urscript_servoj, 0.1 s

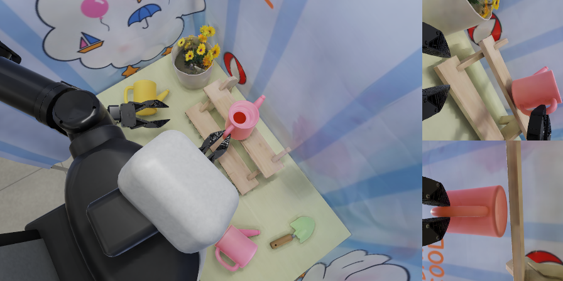R joints 16 -8 60 -95 -155 21 51, 286 121 230, 94 25 24, -26 97 0, 15. L joints 90 55 11 -113 7 -43 27, 158 320 137, 89 -30 -35, -40 -87 -27, 41. Camera 133 -48 1047, 12 21 -97, 86 -50 0
servoj([0.2721, -0.1412, 1.0447, -1.6535, -2.7044, 0.3745, 0.8973]) # right
rq_move(215) # right
servoj([1.5778, 0.9521, 0.1861, -1.9774, 0.1185, -0.7531, 0.4677]) # left
rq_move(141) # left

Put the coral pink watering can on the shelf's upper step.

servoj([0.2598, -0.1303, 1.0472, -1.6127, -2.6930, 0.3978, 0.9215]) # right
rq_move(255) # right
rq_move(138) # left
